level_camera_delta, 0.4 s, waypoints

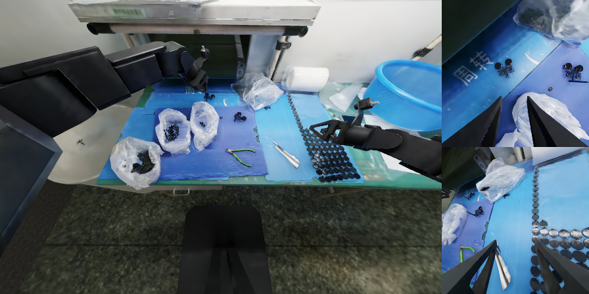R 359 361 278, -36 61 70, 91 41 11, 66. L -84 349 496, 29 90 33, 75 0 -66, 41. Base. Camera 463, 0 87 49, 100 0 0

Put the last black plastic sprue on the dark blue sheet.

R557477529517539529501 L493515521498499501501 B500500500
